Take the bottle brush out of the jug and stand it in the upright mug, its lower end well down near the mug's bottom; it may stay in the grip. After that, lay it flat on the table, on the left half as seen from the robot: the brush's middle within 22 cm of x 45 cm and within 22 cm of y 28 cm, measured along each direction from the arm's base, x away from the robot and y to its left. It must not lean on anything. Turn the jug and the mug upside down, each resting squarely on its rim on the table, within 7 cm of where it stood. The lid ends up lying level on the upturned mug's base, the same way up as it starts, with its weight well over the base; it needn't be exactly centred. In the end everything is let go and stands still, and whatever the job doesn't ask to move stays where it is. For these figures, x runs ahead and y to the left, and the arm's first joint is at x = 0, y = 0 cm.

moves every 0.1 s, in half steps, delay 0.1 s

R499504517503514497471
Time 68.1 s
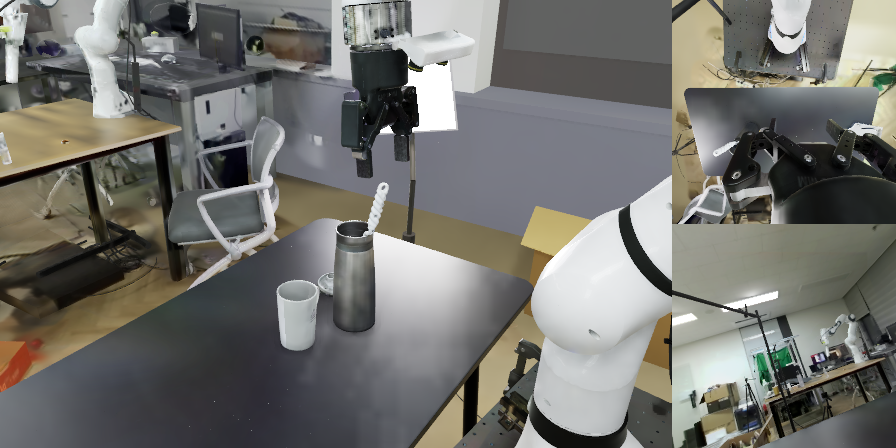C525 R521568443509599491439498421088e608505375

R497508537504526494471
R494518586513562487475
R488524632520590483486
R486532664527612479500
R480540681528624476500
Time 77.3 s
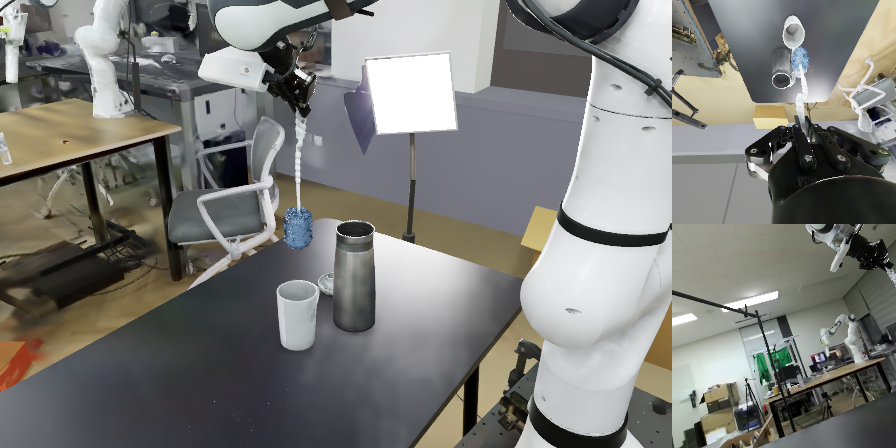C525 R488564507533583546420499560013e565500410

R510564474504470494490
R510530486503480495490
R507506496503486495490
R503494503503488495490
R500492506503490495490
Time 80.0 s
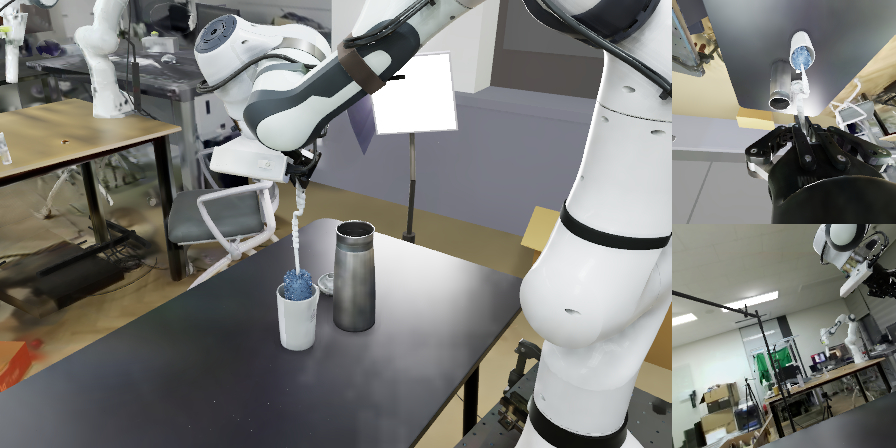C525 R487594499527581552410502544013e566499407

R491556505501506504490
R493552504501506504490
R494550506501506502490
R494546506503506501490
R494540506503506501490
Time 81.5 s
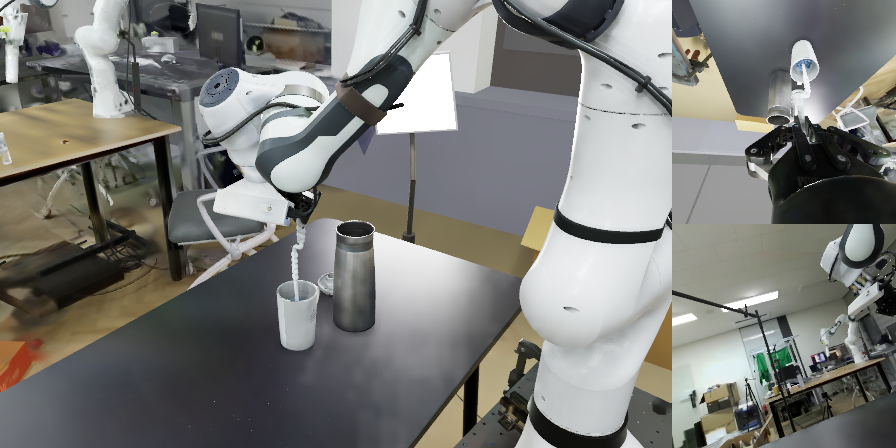C525 R487610499527581552410502544013e562501413

R494510506501506504490
R494510506501506504490
R494508506
R493506504
R492502502
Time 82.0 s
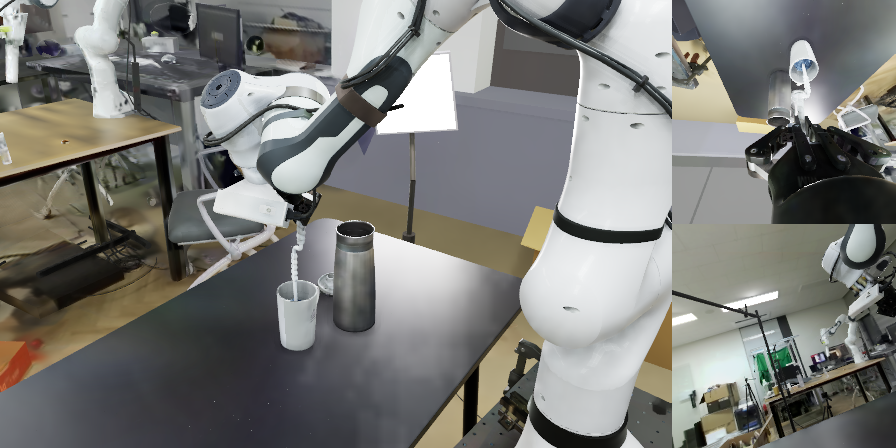C525 R487611499527581551411501546013e561501413

R492498502
R494496502
R498496501
hold
hold
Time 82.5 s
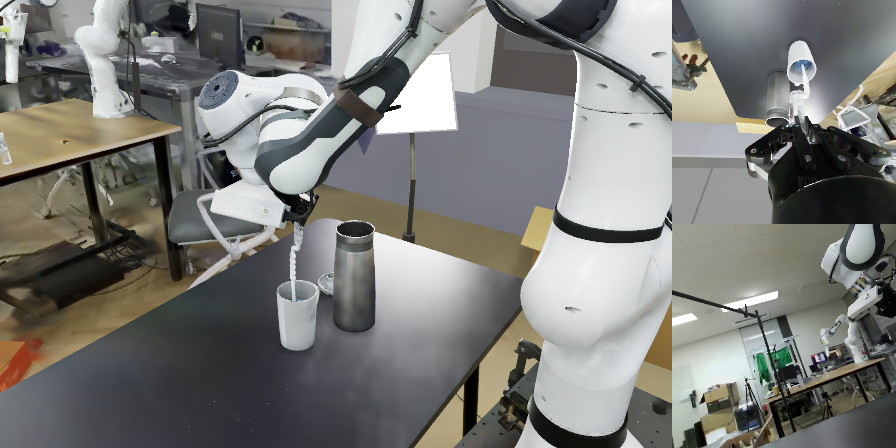C525 R486611500527581552411500546013e561502414

hold
hold
R502486499
R502472499
R504434499
R506400498
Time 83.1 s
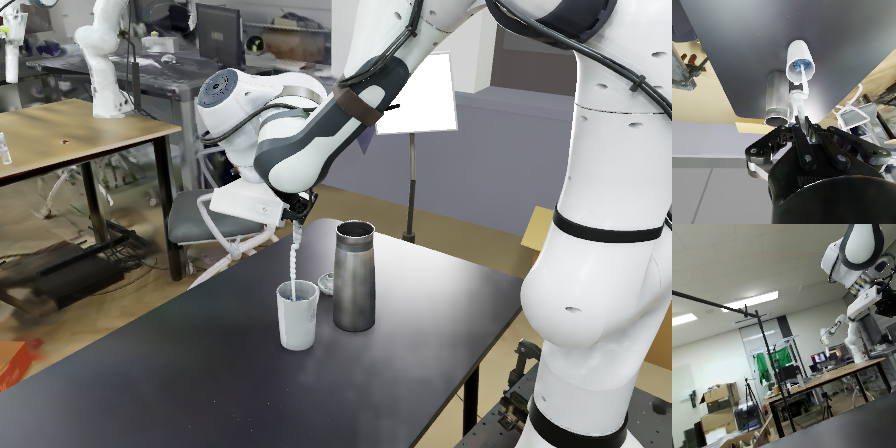C525 R485610500527581552411499546013e561502413

R509368495
R510350491
R513356483495498497490
R515372476491498499490
R520426458479498507490
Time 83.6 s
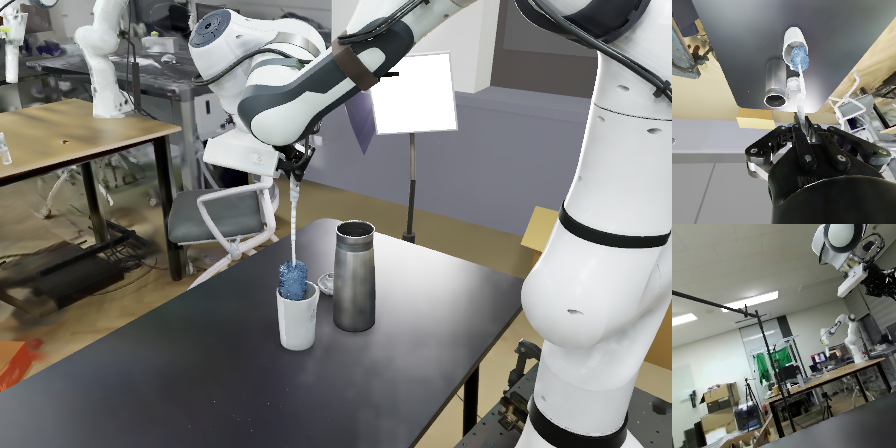C525 R485588502526580553412498547013e566499408

R524476444468500517490
R535544426454500525490
R543594411446500534490
R546628401440498542490
R548642394439500547490
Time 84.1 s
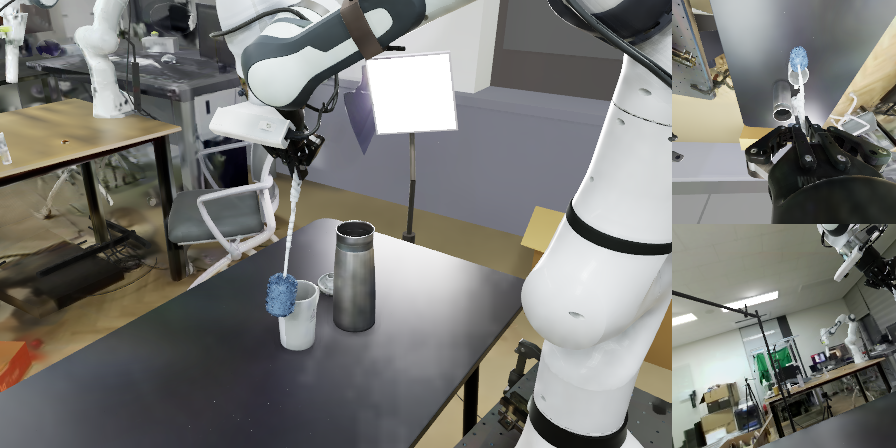C525 R487589492515594532414497550013e572498403

R549642392439502547490
R547640390440502549490
R545636391442502548490
R542634394442502548490
R540636397443504546490
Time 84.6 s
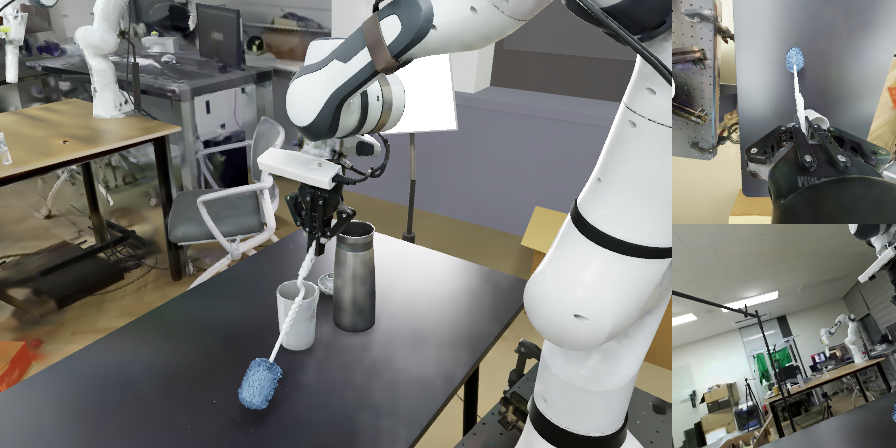C525 R495617472488599489416496555013e576498404

R536638402444504543490
R533644407446504541490
R530646411445504539490
R529646409441502538490
R528644411439502539490
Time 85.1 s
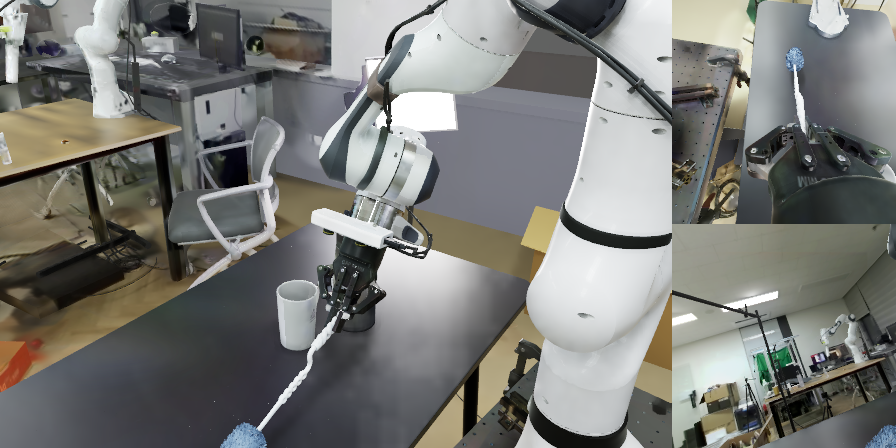C525 R502643452463581454419497559013e568501416

R522636426445504537490
R515628443452504534490
R502612466464504526490
R492596482475504521490
R482572495484504516490
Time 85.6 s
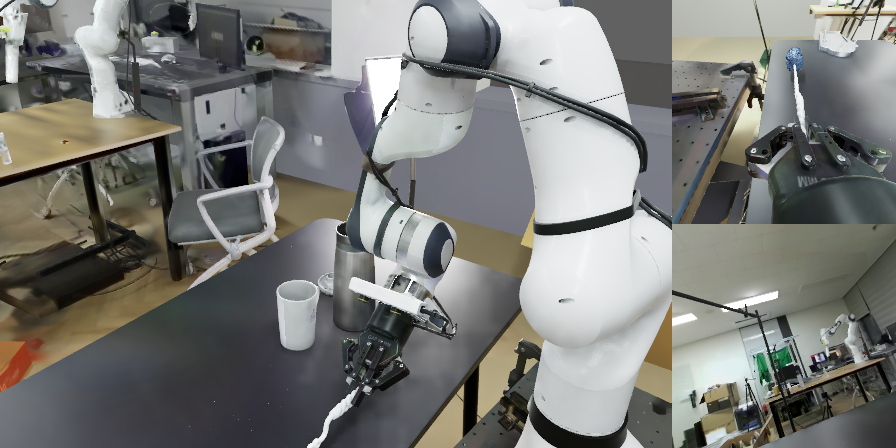C525 R510666438453558434419502559013e551516439

R477552501492504513490
R476530504495504512490
R477514505497506511490
R478504505497506511490
R483502506499506509490
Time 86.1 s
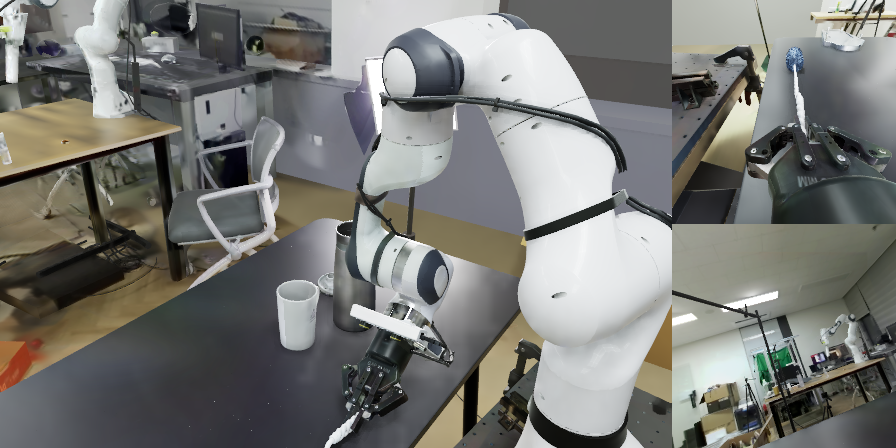C525 R510679436452553430419503558013e544529450

R487502504499506509490
R486504502499506509490
R488502502499506509490
R488500502499506509490
R488498502500506506490
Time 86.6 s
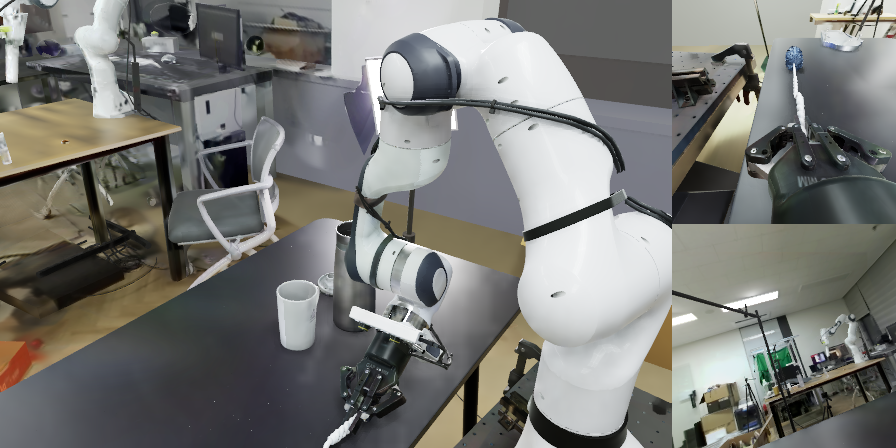C525 R509680437451552430419503558013e544530451

R488498502500506506490
R490498501500506506490
R490498501500506506490
R492498501500506506490
R494496502
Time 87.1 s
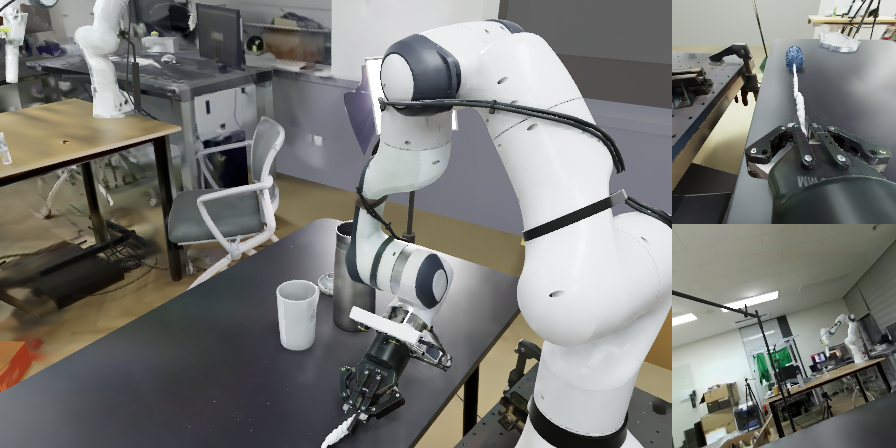C525 R508680437449551430420502559013e544531451

R496496501
R498496501
R499496498
R499496498
R499496498
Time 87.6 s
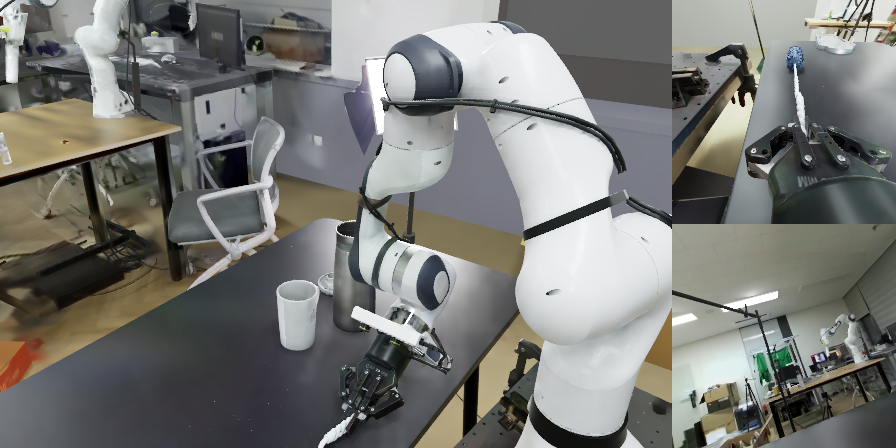C525 R507680437447550431421500561013e545531452

hold
hold
hold
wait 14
R503502501499500498537
R503502501499500498537
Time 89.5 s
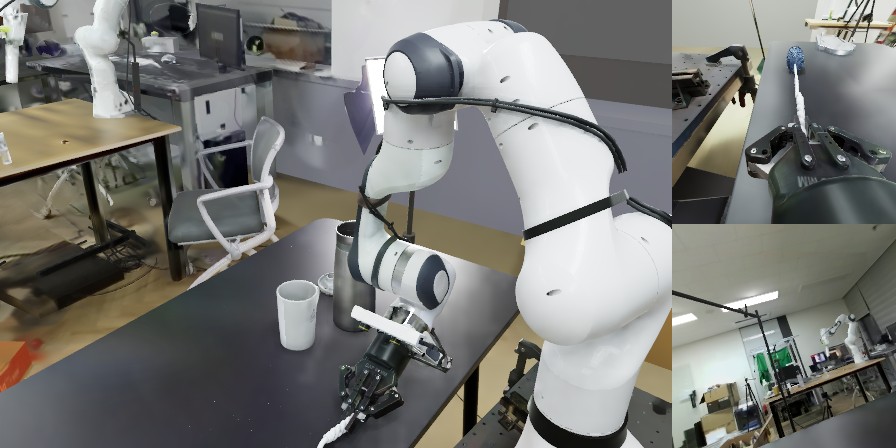C525 R507679437447550431420500561014e545531452

R503502501499500498536
R503502501499500498525
R503502501499500498516
R500502500500500500506
hold
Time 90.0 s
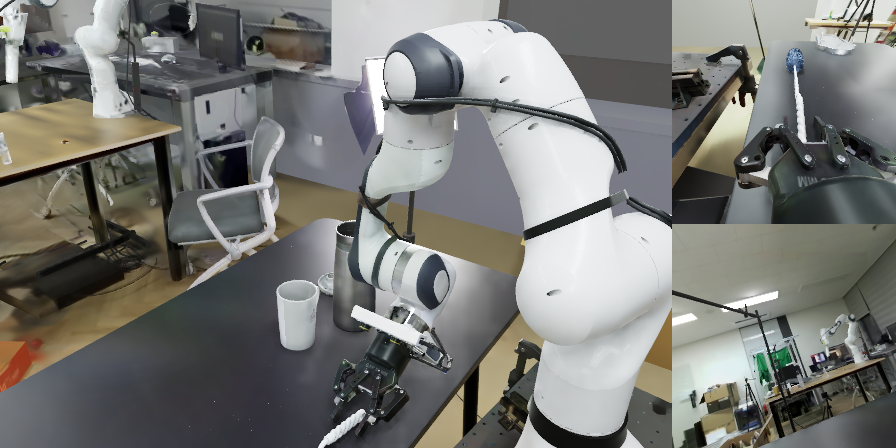C525 R507680437447550431420500561050e545530452

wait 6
R500488500
R500476500
R500444506497506497500
R502412512492514494500
R505394536481538487538
R510388558470558480538
R515396586450586476535
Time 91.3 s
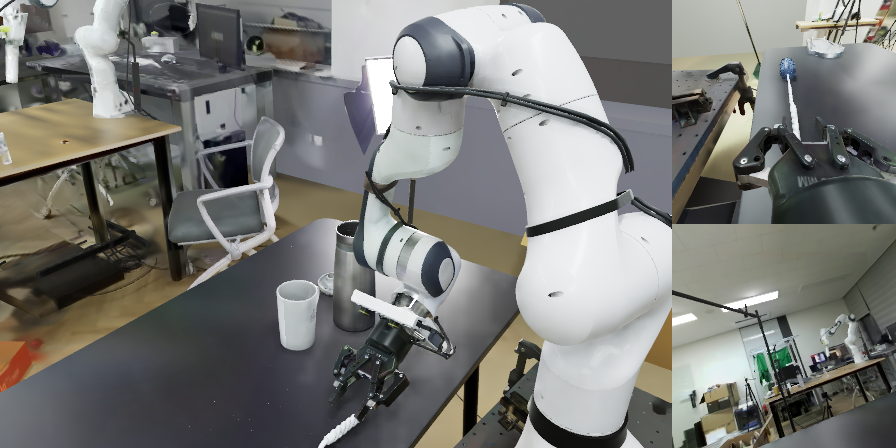C525 R507671440443549434428508569059e549525449

R517406604434606477524
R521416617419616482515
R523424623408618488505
R521426624398612497500
R519428624391606508500
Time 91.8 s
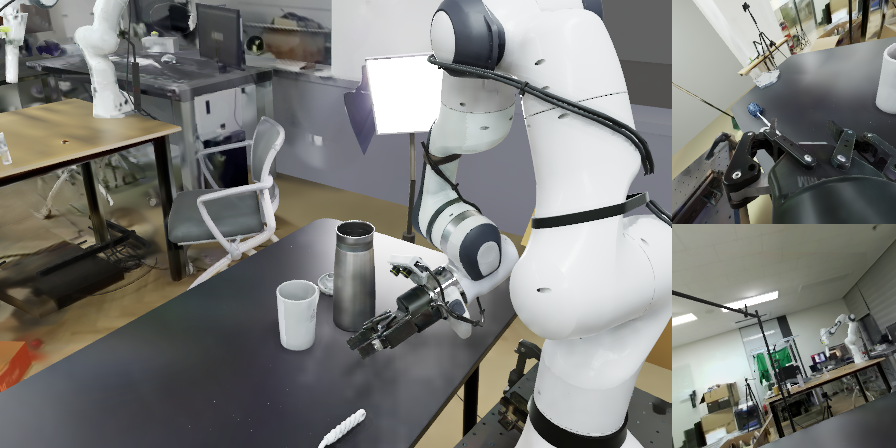C525 R509655461413535465487552584088e561518447

R516428621387598522500
R518432620384592531500
R522440613384584544500
R523450606382580552500
R524460595383570567500
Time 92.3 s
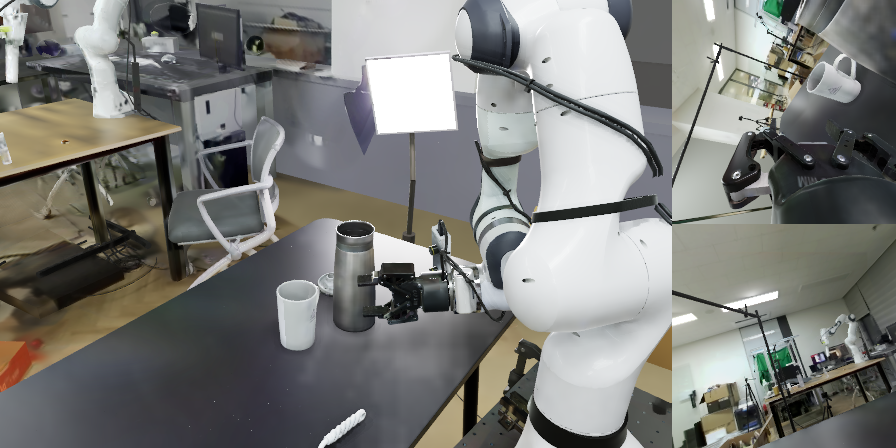C525 R511642482401513505514594531088e570518450

R524468587384564577500
R525476578390556590500
R526482574395550597500
R528486567403542609500
R530490562410538617500
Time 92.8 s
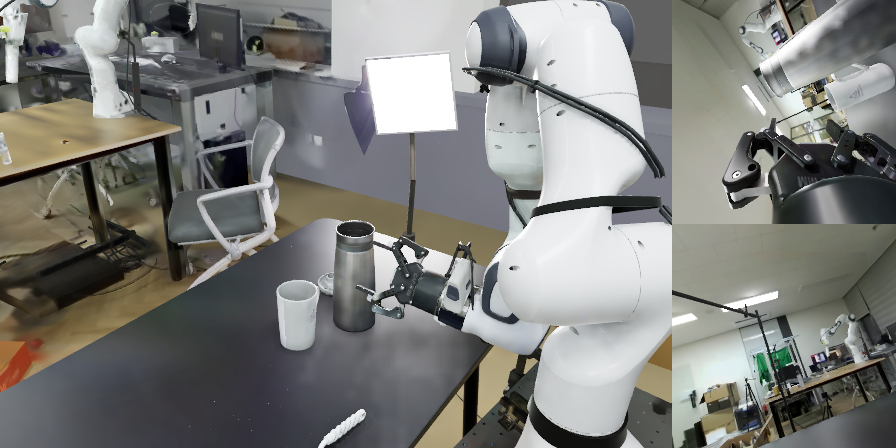C525 R515632500416482551458580458088e576525459

R530494555423532615500
R529498552437526611500
R525502540456520586500
R520504538471514566500
R515506529483510539500e557560526
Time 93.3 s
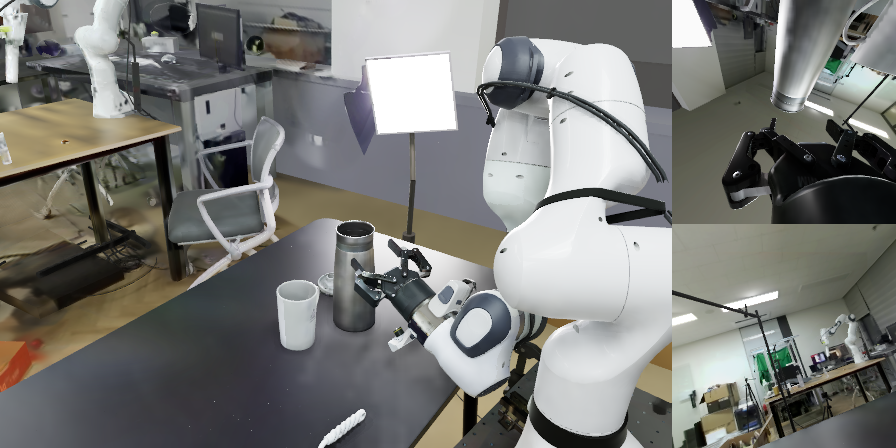C525 R518629508444464575418514445088e585539469

R509506522490508522500e545540515
R507504517495506512500
R504504513498504507500
R501504510
R499502509
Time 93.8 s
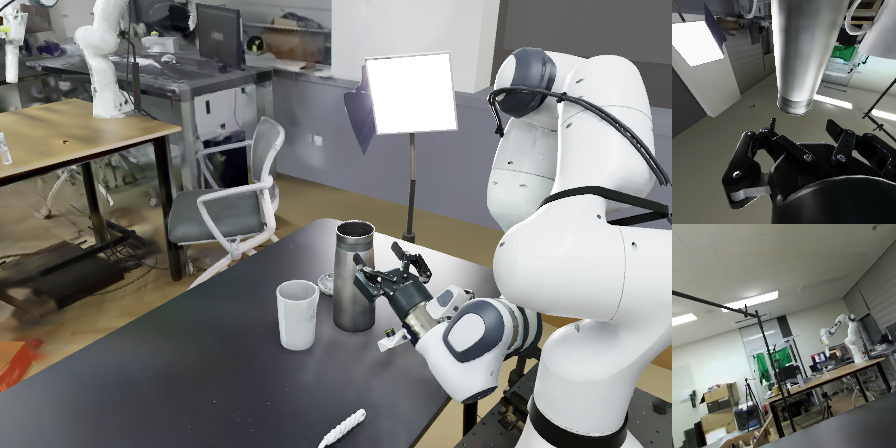C525 R520630510451462579415501448088e591544471

R498504507
R499504504
R500504500
hold
hold
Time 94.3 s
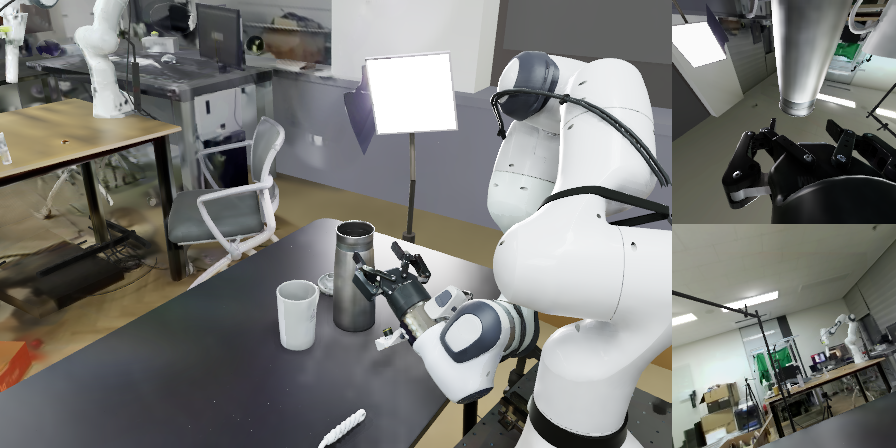C525 R520630511453461579414499449088e592546472

hold
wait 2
R494500506
R490502514
R479504534
R470508552e518514503
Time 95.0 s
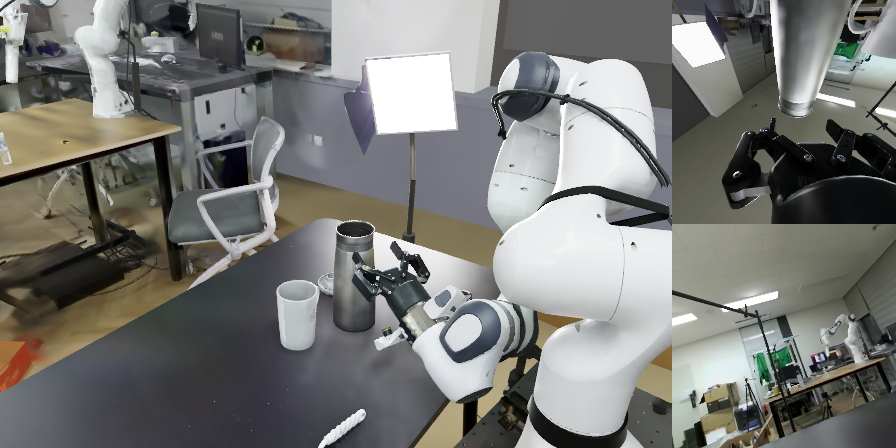C525 R520630512452461579415499448088e592546472

R467510561e523520505
R471512562
R479514553
R480516542
R481516533e518528509
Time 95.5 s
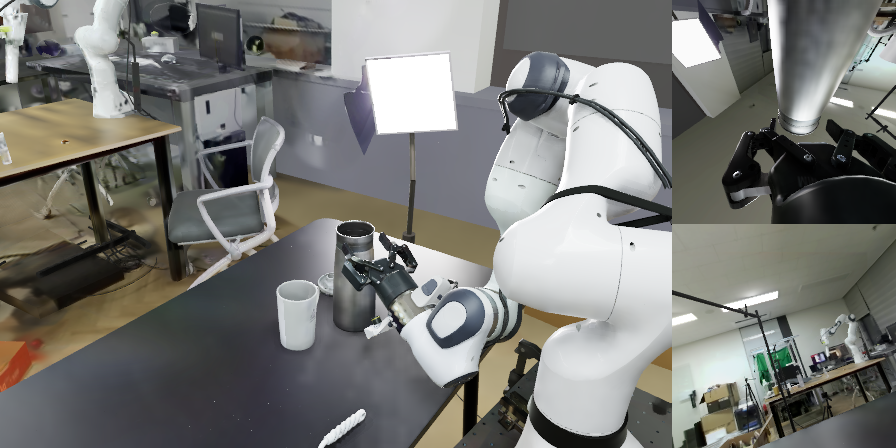C525 R514630521451460578415500447088e595548472

R484516528e523528507
R489514525
R495512516
R492510513
R487510513e518522505
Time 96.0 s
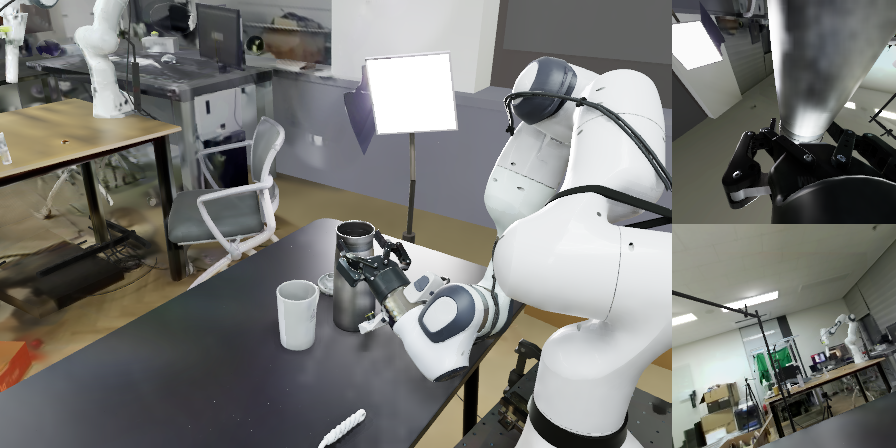C525 R512631526452461579415500448088e598551473

R485508513e520524504
R489508512
R496508508
R497508503
R494508500
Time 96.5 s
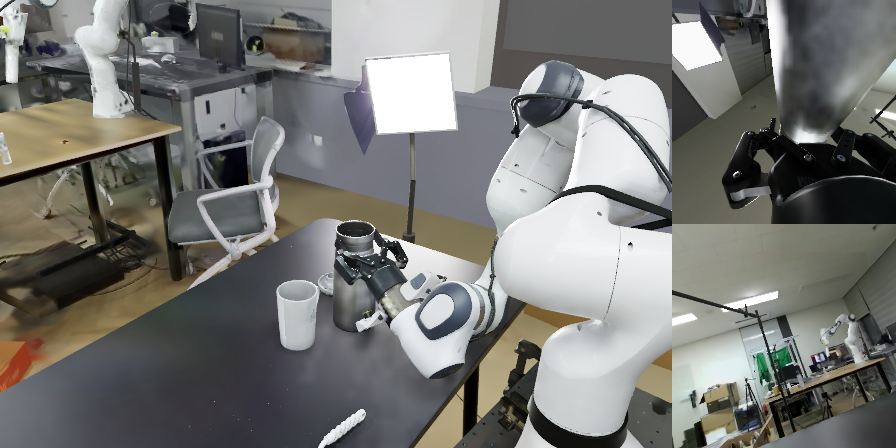C525 R511631528452461579415500448088e600553473

R493506498
R493506498
R495506497
R497504499500502500460
R500502500500500500460
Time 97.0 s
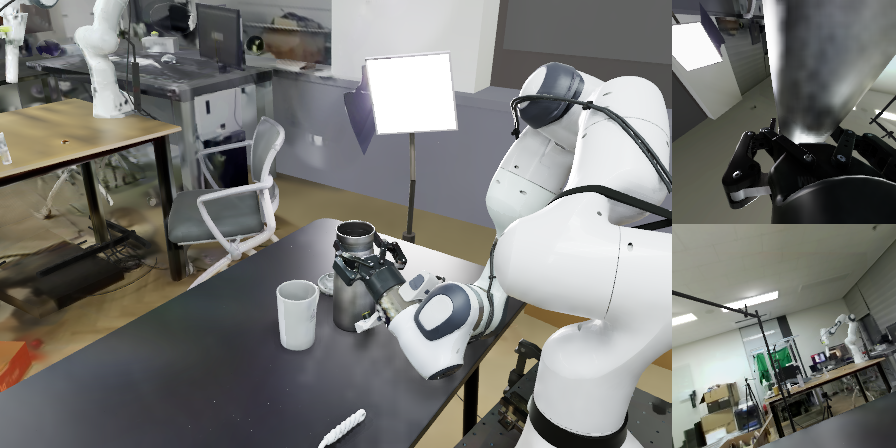C525 R510632528452461579414500448086e600553473

R500500500500500500460
R501500502500500500460
R501500502500500500460
R501500502500500500460
hold
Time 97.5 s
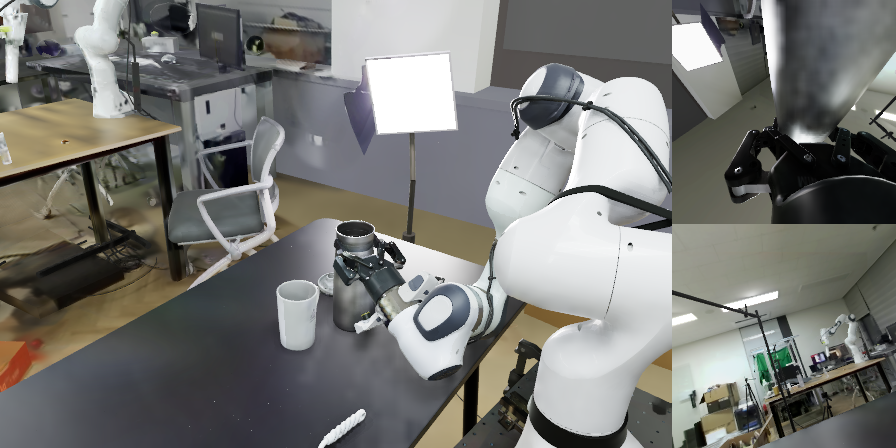C525 R510632528452461579414500448080e600553473

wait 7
R502492499
R502484499
R502472499504506486490
R504460499507510475490
R508462498515520447490e496418468
R512468492522526424490e487400458
R517482486529530400490
R520496483534530384490
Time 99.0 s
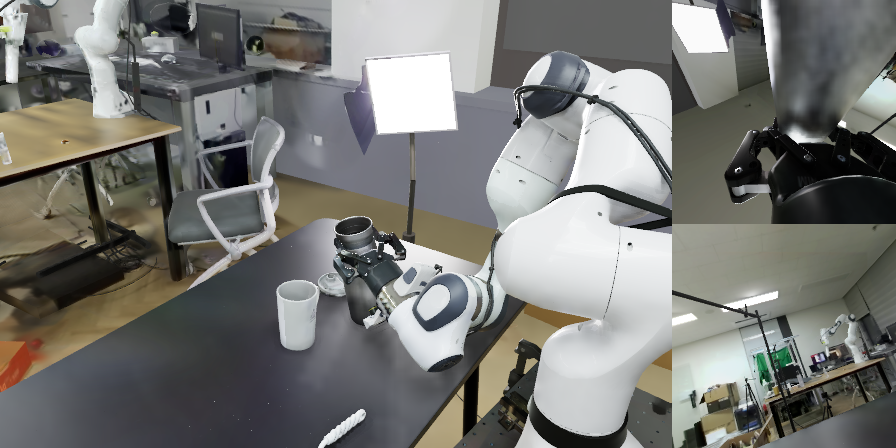C525 R510631530453466581412519457080e600549472

R519504479537526375490
R514506479540522370490e451394444
R513508481546512368490e451402444
R513510483548506367490
R517518486548498369490
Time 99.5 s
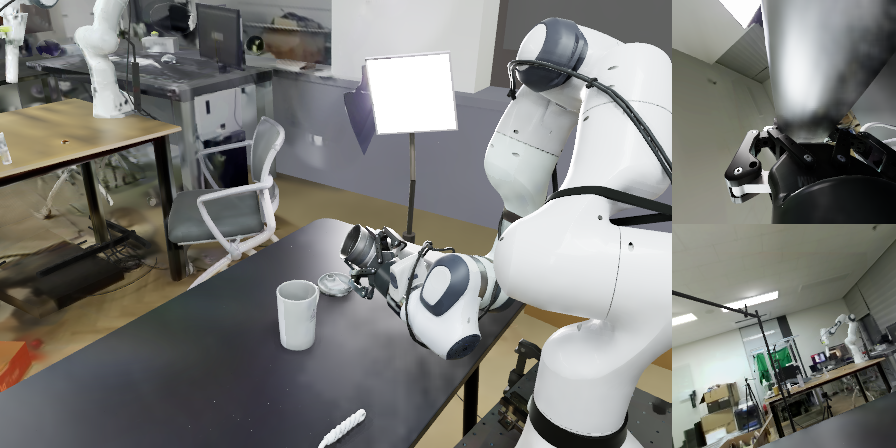C525 R514639529449490585455588483080e594535465

R517522486550490368490
R513528487553480372490e450438455
R513530489556472373490e454450460
R513538494559464376490
R511548496560456380490
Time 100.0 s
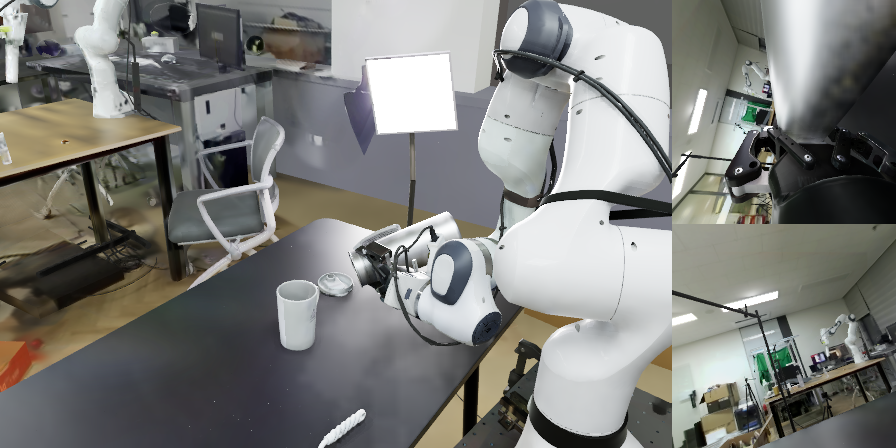C525 R517650527442512580536593512080e587527461

R508554498564446385490
R503556497563440389490
R502558499562438400490
R500560500561438409490
R496560501551448429490
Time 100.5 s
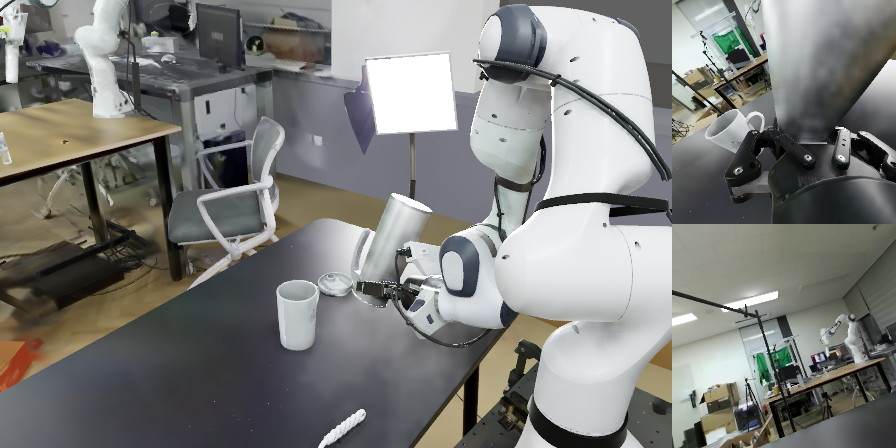C525 R521664525432532566573535558080e579527461

R494564502540458447490
R492556501524474469490
R490550503514484485490
R491534505508492493490
R493520504506494498490
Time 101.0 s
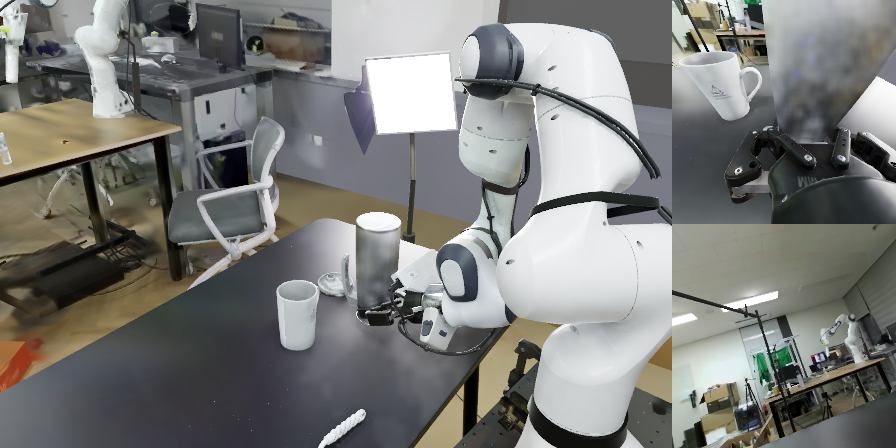C525 R521676524430541559565502576080e575532464

R491510505
R491502505
R491498505
R490498503
R490494503
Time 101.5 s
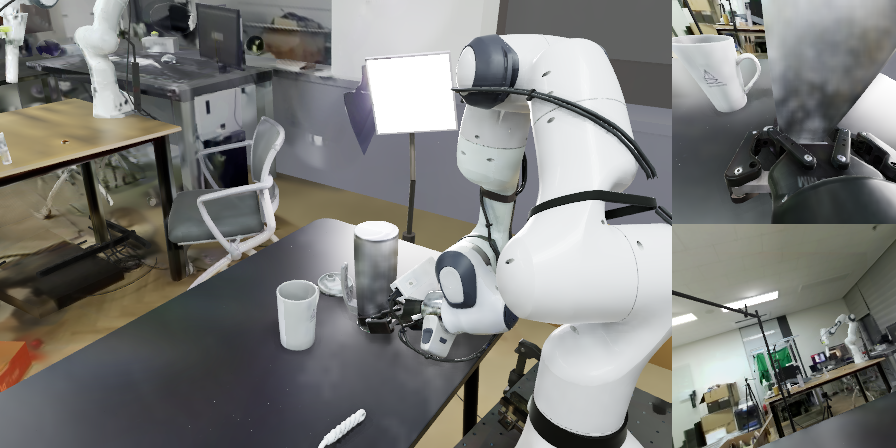C525 R521680525430541558564500577080e574536467

R492494501
R491494499
R491494499
R491494499
R491494499
R493494498
R496494499
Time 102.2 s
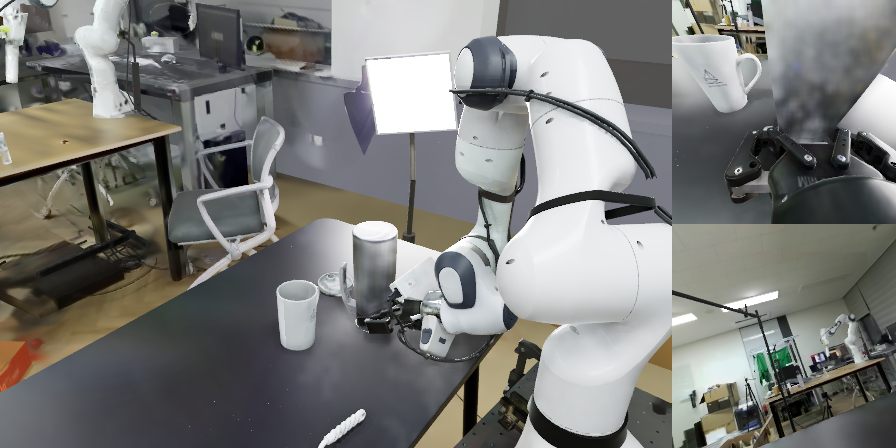C525 R520680525429541558563499578080e574536467

R499494503
R501494502
R501494502
R501494502
R501496502
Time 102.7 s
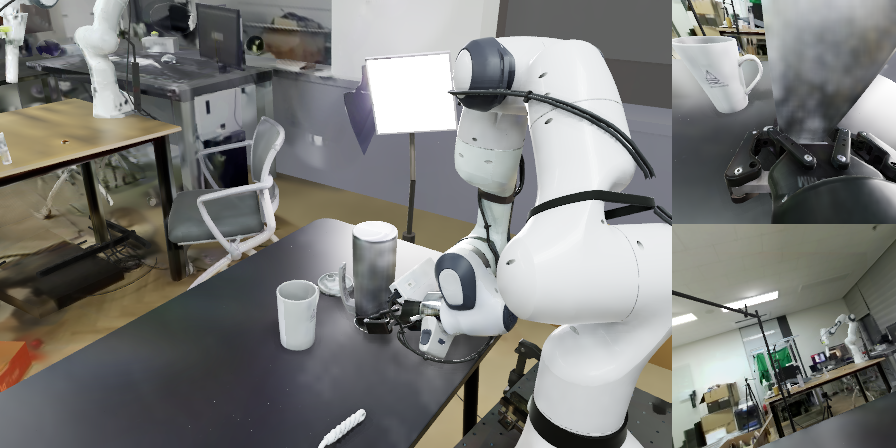C525 R520680525429540558563499578080e573537467

R501496502
R502496499499502503514
R502496499498502501509
R502496499498502501509
hold
R503502497
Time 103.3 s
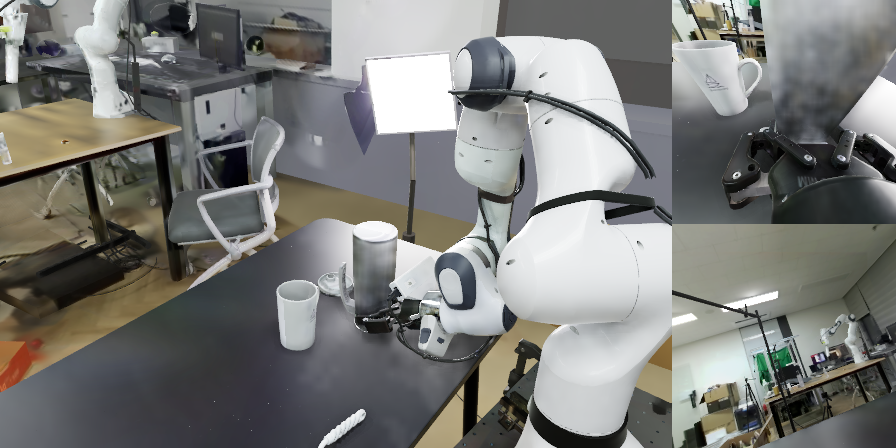C525 R520679526428538558563500578088e573537467

R504504494
R504506494
R504506494
R505504496
R504504499
R504502499
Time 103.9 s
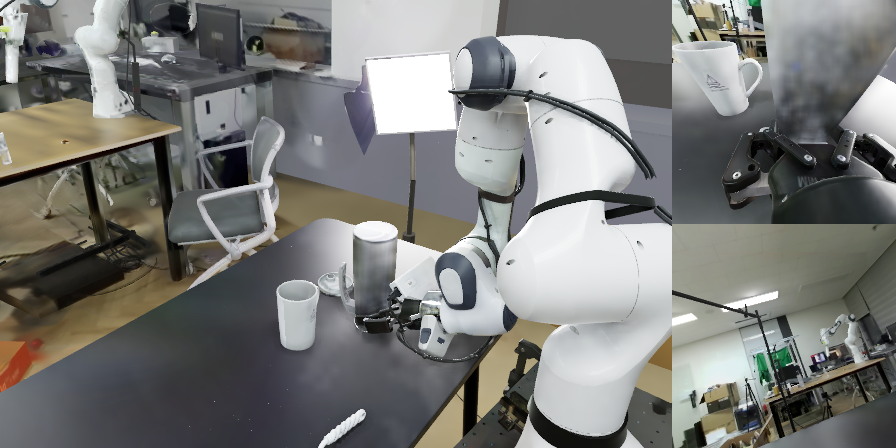C525 R520679525428539558563500578088e573536467

R509500495
R515498489
R535490472
R552484458
R566476445
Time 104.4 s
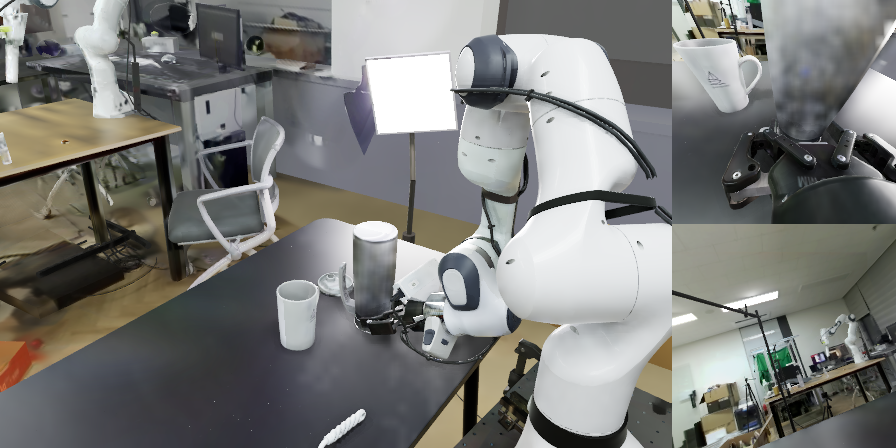C525 R523679523429541558564501577088e575535466

R573468439
R556460427505492496460
R539456418505488488460
R498448402502478474460
R466442387499468463460
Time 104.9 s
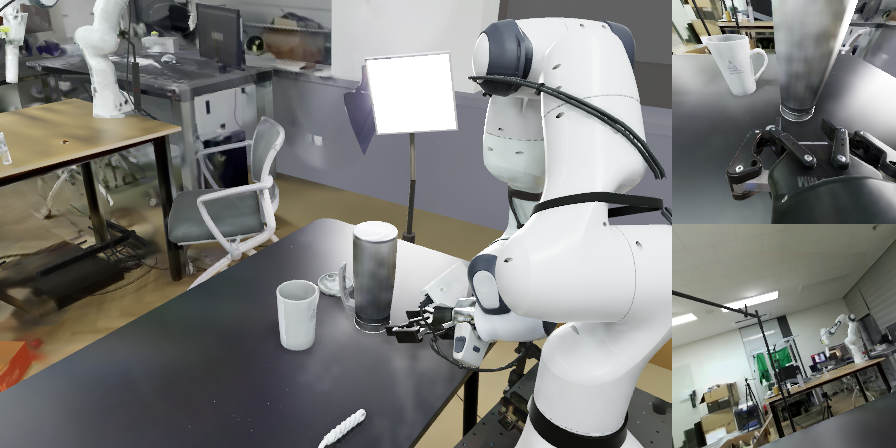C525 R535678512430544556563501577074e579530463

R434436372494458449470
R413430366492450444481
R403424376492448444491
R401422389492448448500
R405422421490454457500
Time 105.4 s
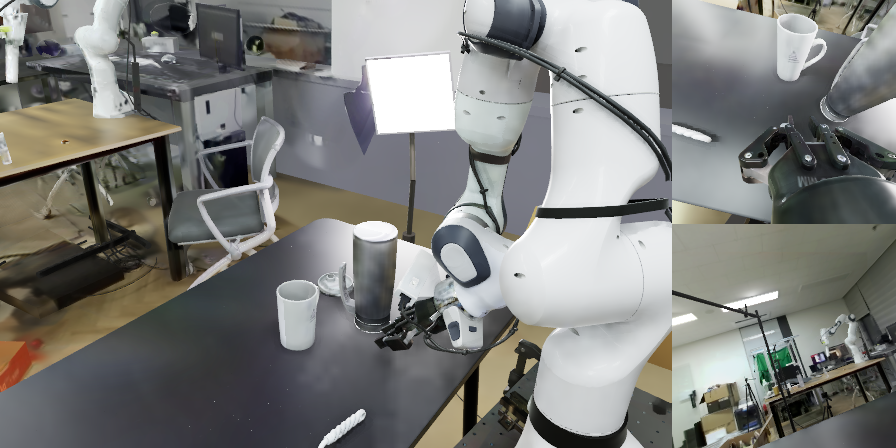C525 R524669487437571532538491592034e569512443

R405426446490456463500
R405432484493460471500
R399436513493466477500
R395440546493472483500
R392442568492476488500
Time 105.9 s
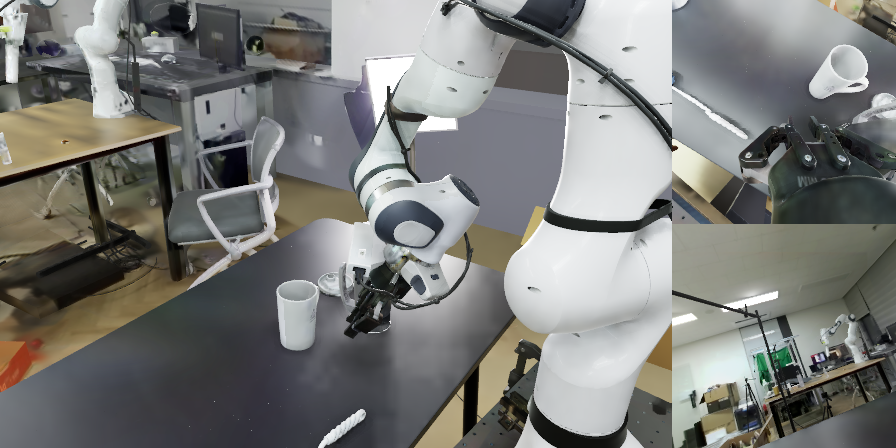C525 R508656479449586511509492599034e564504425

R397448579494482494500
R405454583494486496500
R423472562494490500500
R438490543492492501500
R458508520490494501500
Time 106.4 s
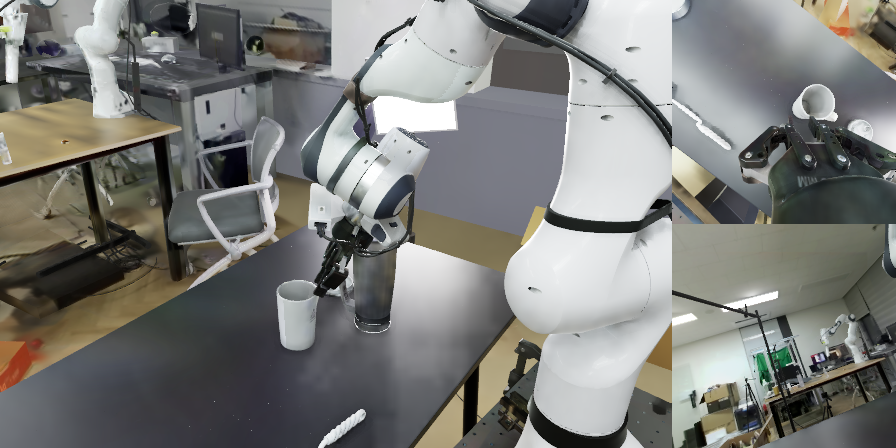C525 R493644493454589507499492600034e564504424

R468516504490494503500
R473518496490494503500
R475516493490494503500
R475512493490494503500
R475512493492494502500
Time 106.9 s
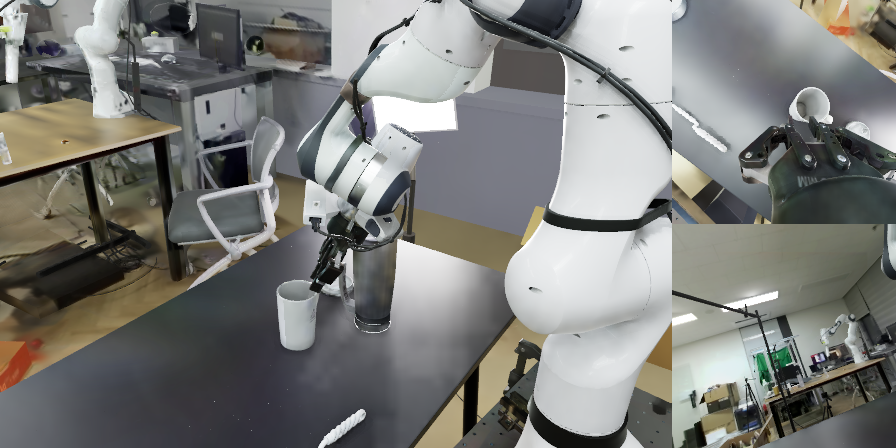C525 R492644496454589506499493600034e563505426

R478510497494496502500
R484508497
R491506499
hold
hold
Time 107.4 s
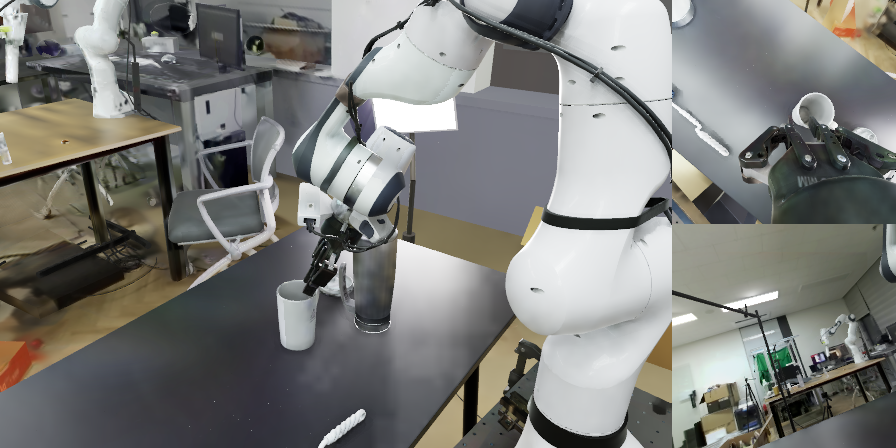C525 R489646495453588502497496600034e562506428

R502496499
R502496499
R501496497
R501496497
R501496497
R501496497
R501496497
R501496497
R503496497
R503496497
R503498497
R503498497
R503500497
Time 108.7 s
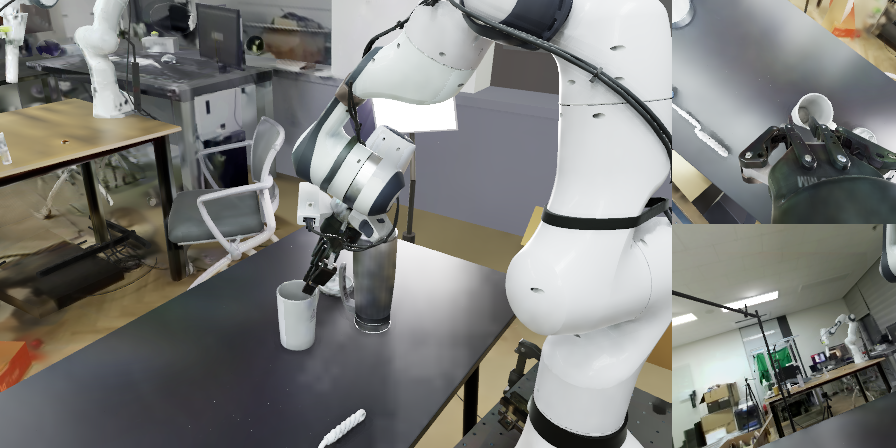C525 R488645495453588503497496600034e562506428

R503502497
R503502497
hold
hold
hold
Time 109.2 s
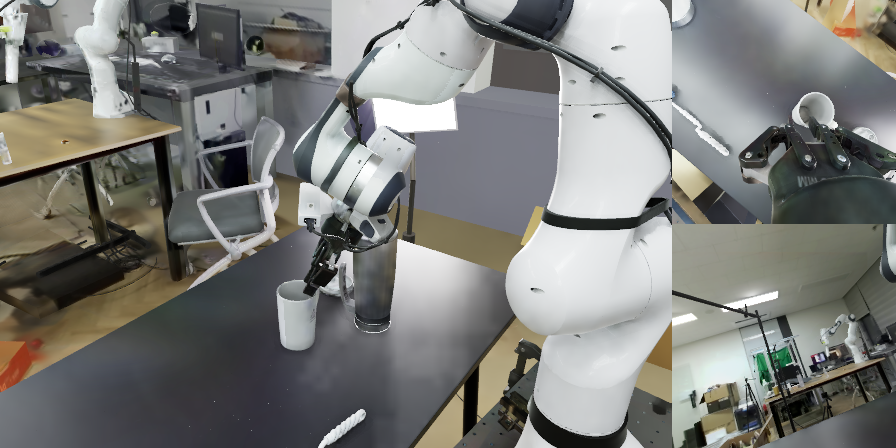C525 R489646495454589502497496600034e562506428

hold
R496506501
R492512501
R480530502
R472544503
R470546505
R469550514
R471550520
